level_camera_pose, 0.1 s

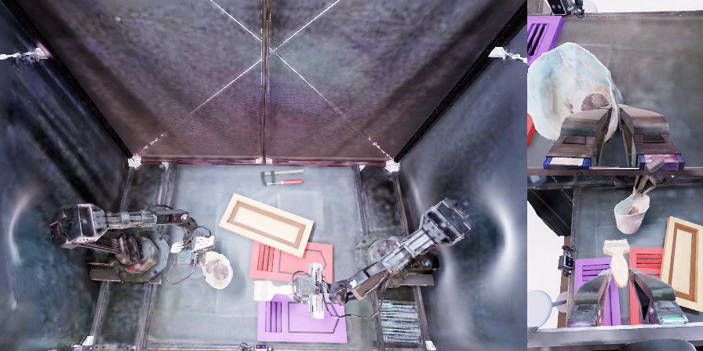R 98 1014 83, -74 67 5, 6 -1 100, 27. L -215 1141 182, 21 77 -60, -98 15 -15, 5. Camera 1241, 1 90 43, 100 -1 0
R524753271426567505506499600027 L446785295521577440402515485005

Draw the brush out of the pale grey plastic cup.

R525760269426567501503501600016 L446785295521577440402515485003
